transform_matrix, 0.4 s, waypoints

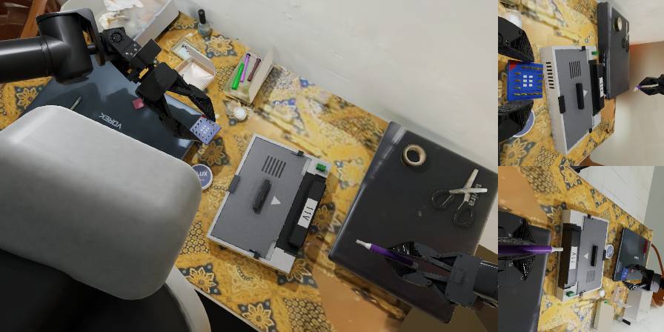R 357 -304 138, -10 79 -60, 96 23 15, 12. L 366 157 79, -1 -88 -47, -100 0 1, 51. Camera 110 -155 977, 26 19 -95, 60 -80 0
right matrix: -0.256 0.962 -0.096 0.357 0.565 0.230 0.792 -0.304 0.784 0.148 -0.602 0.138; gripper: 0.012
left matrix: 0.014 -1.000 -0.005 0.366 -0.474 -0.002 -0.880 0.157 0.880 0.014 -0.474 0.079; gripper: 0.051

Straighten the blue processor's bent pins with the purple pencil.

right matrix: -0.145 0.986 -0.080 0.344 0.534 0.146 0.833 -0.329 0.833 0.078 -0.547 0.064; gripper: 0.000
left matrix: 0.052 -0.995 0.086 0.350 -0.472 -0.100 -0.876 0.226 0.880 0.005 -0.475 0.044; gripper: 0.038
